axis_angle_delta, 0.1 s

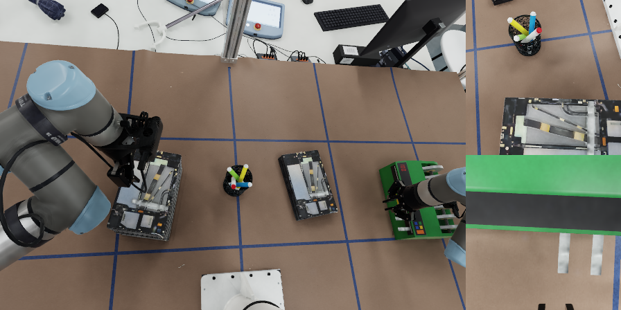R 303 -512 110, 0 0 -100, -100 -4 0, 24. L 391 291 306, -6 -25 -97, -98 19 1, 88. Camera 149 195 980, 36 -18 -92, -7 -98 17

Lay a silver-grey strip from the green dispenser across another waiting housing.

right position: -0.8 -1.6 0.5; rotation: -0.04 0.01 -1.00 4.6; gripper: 2.5
left position: 0.0 0.0 0.0
